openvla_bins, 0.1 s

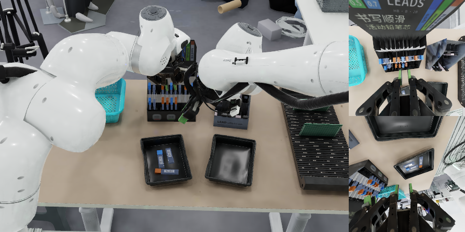R 30 -2 1201, -45 62 64, -23 61 -76, 29. L -12 -100 1319, 13 49 86, 99 -8 -11, 17. Camera 968, 0 -74 -68

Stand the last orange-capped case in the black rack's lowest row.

125 134 127 128 129 124 92 126 126 124 126 134 124 54
